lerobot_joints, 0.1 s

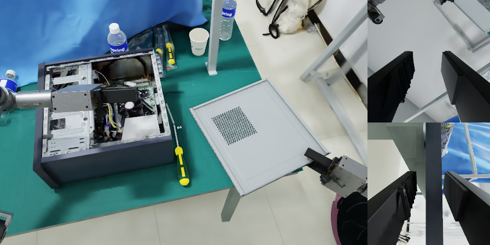R joints 97 -87 -39 -29 103 92 136, 390 -398 6, 65 76 0, 1 0 100, 35. L joints 49 81 -89 -76 -106 68 -158, 452 116 311, -1 -100 0, 71 -1 -70, 35. Camera -12 31 916, 53 -4 -85, -9 -100 0
{"right_j1.pos": 96.5, "right_j2.pos": -87.2, "right_j3.pos": -38.9, "right_j4.pos": -28.8, "right_j5.pos": 103.2, "right_j6.pos": 92.1, "right_j7.pos": 135.6, "right_grip.pos": 49, "left_j1.pos": 49.2, "left_j2.pos": 80.7, "left_j3.pos": -89.4, "left_j4.pos": -76.3, "left_j5.pos": -106.3, "left_j6.pos": 67.7, "left_j7.pos": -157.9, "left_grip.pos": 49}

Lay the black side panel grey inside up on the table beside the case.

{"right_j1.pos": 95.1, "right_j2.pos": -86.7, "right_j3.pos": -38.6, "right_j4.pos": -29.1, "right_j5.pos": 103.6, "right_j6.pos": 93.1, "right_j7.pos": 135.8, "right_grip.pos": 48, "left_j1.pos": 49.2, "left_j2.pos": 80.7, "left_j3.pos": -89.4, "left_j4.pos": -76.3, "left_j5.pos": -106.3, "left_j6.pos": 67.7, "left_j7.pos": -157.9, "left_grip.pos": 48}
